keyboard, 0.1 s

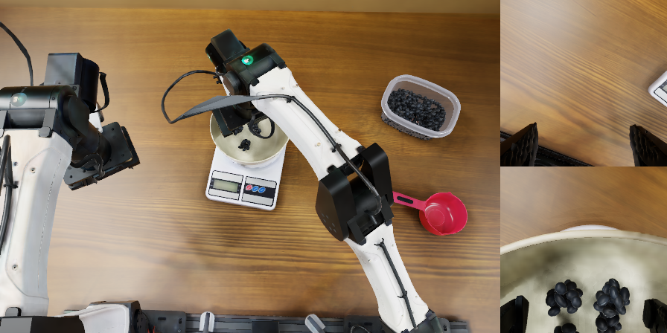R -15 784 371, -8 99 13, 90 2 44, 72. L -236 649 215, -3 100 6, 91 0 41, 60. Camera 862, 0 95 32, 100 0 0

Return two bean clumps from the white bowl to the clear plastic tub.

R> a1
